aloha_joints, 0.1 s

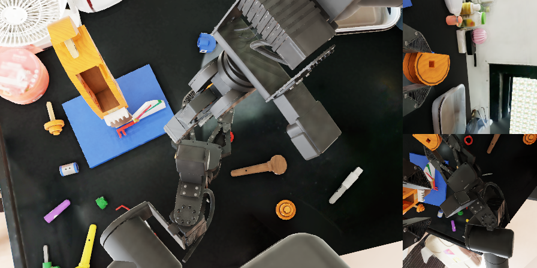R joints -94 -58 80 -122 -5 -36 69, 310 -34 308, -1 47 -88, -22 86 46, 44. L joints -18 32 -69 -122 36 16 38, 380 -117 118, 77 -59 -25, -59 -81 7, 46. Camera 190 1 928, 16 -8 -98, -46 -89 0
[-0.317, 0.552, -1.207, -2.130, 0.627, 0.280, 0.666, 0.43, -1.647, -1.010, 1.394, -2.124, -0.087, -0.636, 1.208, 0.41]

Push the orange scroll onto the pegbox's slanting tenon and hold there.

[-0.302, 0.701, -1.222, -2.197, 0.570, 0.117, 0.522, 0.01, -1.646, -1.124, 1.353, -2.065, -0.214, -0.847, 1.176, 0.40]
